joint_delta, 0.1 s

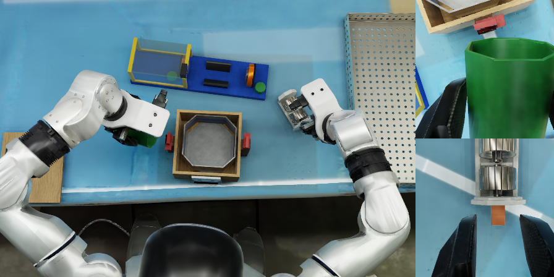R joints -87 -65 86 21 78 54 24, 349 -205 73, 29 20 -94, 55 -83 -1, 30. L joints -104 73 -91 -3 -36 21 -76, 276 130 162, -6 -26 -96, -97 24 0, 52. Camera 81 -17 955, 24 2 -97, 10 -99 0

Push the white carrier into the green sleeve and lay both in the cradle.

R512560525569474503523499 L500500500500500500500489
